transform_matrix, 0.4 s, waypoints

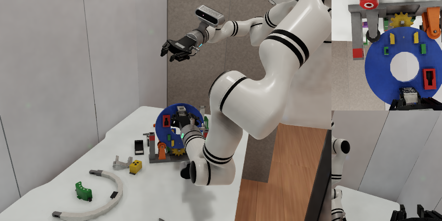R 369 42 389, 23 96 -19, 91 -14 39, 28. L 335 3 190, 45 -89 0, 89 45 0, 24. Camera 117 763 515, 32 -88 -37, -94 -34 0
right matrix: -0.350 0.909 0.226 0.369 0.258 -0.138 0.956 0.042 0.900 0.393 -0.186 0.389; gripper: 0.028
left matrix: 0.001 0.892 0.452 0.335 0.004 0.452 -0.892 0.003 -1.000 0.003 -0.003 0.190; gripper: 0.024

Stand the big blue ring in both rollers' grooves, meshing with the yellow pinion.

right matrix: -0.668 0.738 0.093 0.346 0.328 0.180 0.927 0.026 0.668 0.650 -0.362 0.367
left matrix: 0.002 0.892 0.452 0.335 0.005 0.452 -0.892 0.004 -1.000 0.004 -0.003 0.190; gripper: 0.000
